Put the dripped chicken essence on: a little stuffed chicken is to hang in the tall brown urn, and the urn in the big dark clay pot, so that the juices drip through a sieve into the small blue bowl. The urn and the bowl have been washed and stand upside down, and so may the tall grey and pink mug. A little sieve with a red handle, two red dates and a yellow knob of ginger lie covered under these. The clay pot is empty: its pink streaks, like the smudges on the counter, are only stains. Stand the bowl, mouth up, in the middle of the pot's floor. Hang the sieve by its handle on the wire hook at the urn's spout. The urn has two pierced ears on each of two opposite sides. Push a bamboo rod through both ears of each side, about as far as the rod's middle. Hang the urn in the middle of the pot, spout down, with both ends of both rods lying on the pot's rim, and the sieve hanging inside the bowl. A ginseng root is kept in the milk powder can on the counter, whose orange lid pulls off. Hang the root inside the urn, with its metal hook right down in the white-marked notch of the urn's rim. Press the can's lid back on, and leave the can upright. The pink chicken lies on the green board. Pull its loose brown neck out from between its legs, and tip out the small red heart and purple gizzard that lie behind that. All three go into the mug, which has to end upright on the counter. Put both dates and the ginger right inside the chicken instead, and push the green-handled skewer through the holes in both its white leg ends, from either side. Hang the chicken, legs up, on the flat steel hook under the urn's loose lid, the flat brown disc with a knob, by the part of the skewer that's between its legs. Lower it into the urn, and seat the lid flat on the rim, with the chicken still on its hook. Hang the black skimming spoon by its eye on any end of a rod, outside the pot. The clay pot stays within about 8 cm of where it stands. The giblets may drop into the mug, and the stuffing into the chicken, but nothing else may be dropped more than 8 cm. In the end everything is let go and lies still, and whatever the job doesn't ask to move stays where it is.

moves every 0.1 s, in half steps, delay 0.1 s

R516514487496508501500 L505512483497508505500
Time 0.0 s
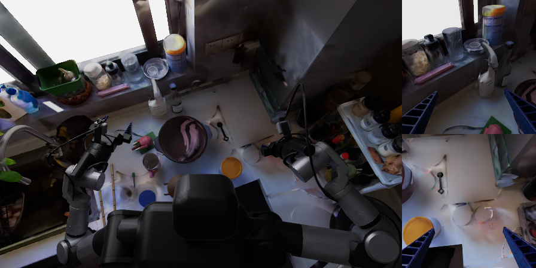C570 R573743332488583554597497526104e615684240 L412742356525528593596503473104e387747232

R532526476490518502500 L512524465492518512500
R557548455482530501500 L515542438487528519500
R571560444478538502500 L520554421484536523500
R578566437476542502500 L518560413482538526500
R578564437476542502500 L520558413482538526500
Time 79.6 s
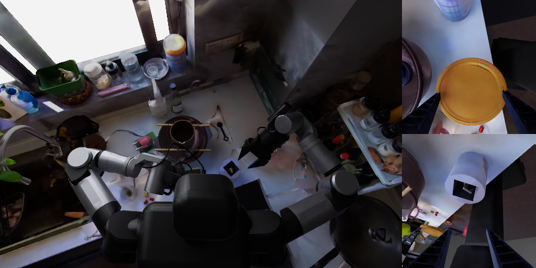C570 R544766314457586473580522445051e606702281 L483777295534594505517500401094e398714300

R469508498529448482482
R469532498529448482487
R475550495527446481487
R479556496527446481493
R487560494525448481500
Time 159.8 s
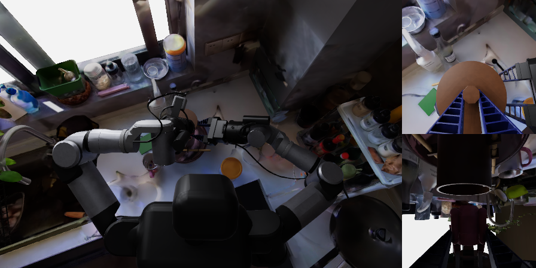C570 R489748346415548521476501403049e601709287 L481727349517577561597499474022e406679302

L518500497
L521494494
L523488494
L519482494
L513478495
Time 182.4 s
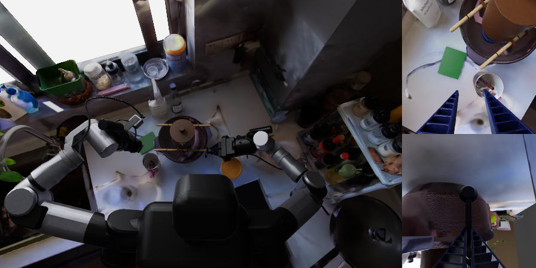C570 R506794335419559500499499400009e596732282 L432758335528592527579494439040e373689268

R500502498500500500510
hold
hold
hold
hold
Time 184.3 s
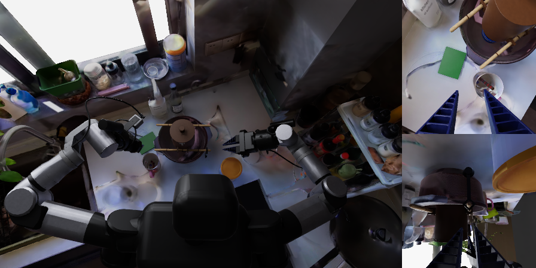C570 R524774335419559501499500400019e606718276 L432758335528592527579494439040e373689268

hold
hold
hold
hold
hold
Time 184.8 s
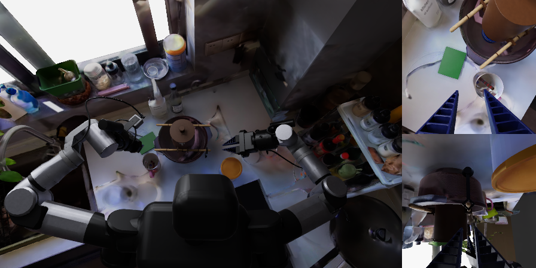C570 R523774335419559500499500400019e606718276 L432758335528592527579494439040e373689268

hold
hold
hold
hold
hold
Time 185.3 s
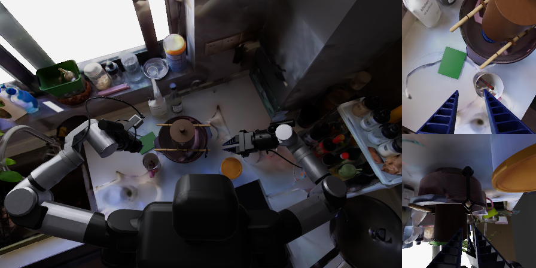C570 R523774335419558500499499400019e606718276 L432758335528592527579494439040e373689268

hold
hold
hold
hold
hold
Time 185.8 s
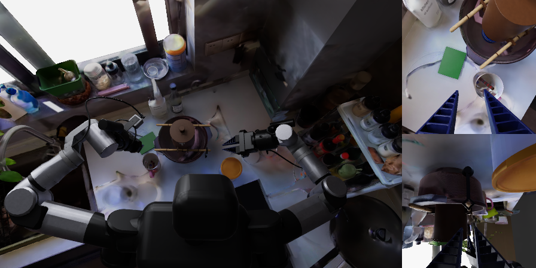C570 R523774335419558500499499400019e606718276 L432758335528592527579494439040e373689268

done
